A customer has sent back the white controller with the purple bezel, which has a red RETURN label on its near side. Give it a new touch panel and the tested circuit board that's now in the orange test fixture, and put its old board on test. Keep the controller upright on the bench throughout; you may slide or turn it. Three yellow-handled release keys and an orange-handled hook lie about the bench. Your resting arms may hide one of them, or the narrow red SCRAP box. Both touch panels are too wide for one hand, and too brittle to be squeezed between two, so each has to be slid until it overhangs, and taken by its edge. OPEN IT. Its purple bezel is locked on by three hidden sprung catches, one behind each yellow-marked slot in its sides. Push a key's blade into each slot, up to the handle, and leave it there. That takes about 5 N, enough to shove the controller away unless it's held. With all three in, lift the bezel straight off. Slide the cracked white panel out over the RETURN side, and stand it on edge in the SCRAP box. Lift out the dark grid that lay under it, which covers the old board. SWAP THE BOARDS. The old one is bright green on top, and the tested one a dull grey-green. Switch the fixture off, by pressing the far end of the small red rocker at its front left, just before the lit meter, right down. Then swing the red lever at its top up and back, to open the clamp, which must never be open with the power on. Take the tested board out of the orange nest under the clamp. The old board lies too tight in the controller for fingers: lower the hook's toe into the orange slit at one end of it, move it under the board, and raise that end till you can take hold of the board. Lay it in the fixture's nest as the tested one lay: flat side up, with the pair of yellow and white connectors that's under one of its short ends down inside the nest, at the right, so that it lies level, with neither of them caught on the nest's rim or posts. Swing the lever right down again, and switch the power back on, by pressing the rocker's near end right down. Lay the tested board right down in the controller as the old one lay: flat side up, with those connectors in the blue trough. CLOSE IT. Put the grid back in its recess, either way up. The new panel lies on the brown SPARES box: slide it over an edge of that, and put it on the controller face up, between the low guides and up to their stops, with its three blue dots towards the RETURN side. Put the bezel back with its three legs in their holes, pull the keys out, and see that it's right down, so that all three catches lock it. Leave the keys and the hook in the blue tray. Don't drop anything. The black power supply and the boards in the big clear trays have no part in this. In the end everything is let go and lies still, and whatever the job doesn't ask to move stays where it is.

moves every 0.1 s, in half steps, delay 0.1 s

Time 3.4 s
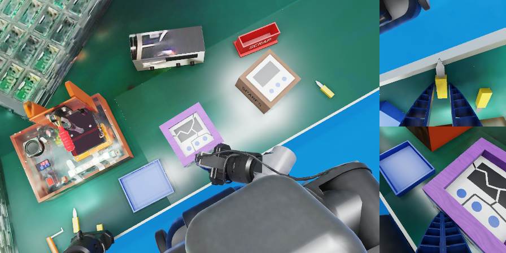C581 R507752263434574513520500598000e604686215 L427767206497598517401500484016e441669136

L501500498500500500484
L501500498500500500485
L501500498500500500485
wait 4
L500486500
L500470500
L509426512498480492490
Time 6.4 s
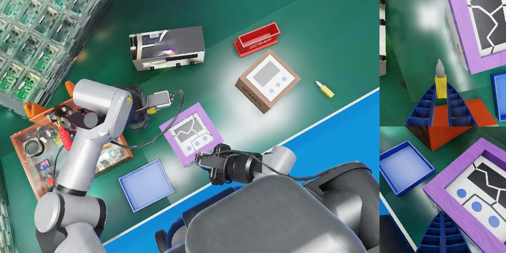C581 R507752263434574513520500598000e604686215 L467744303518598506532500405016e440669232

L503504511e508484517
L496498502e495488504
L496496502
L501496503
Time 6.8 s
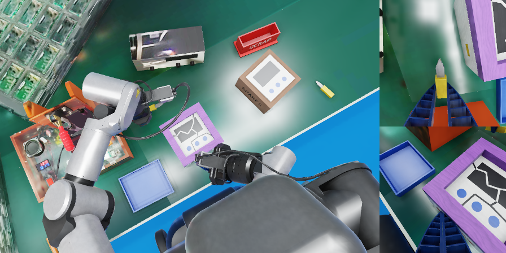C581 R507752263434574513520500598000e604686215 L468745304516598506533500406016e444667237

L501496503
L501496503
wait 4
L506490501504520509490
L512480503509540520490
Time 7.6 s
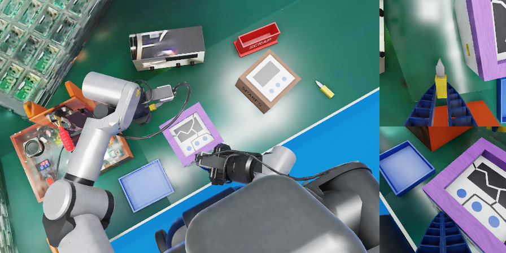C581 R507752263434574513520500598000e604686215 L468744304514599506528502404016e443666237

L520492510517564522490
L522512514521580522490e489486503
L519534514520582521490e495492501
L511548513517584522490
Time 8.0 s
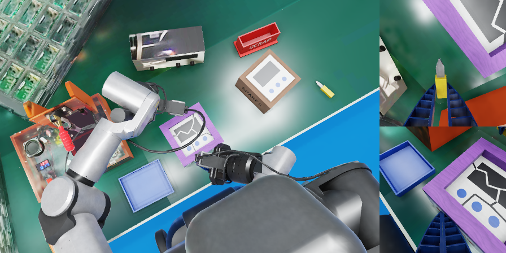C581 R507752263434574513520500598000e604686215 L473745307504599516472517405016e444665238

L509554512509584524490
L509556508502580527490
L514536511493562526490
L515520509485546528490
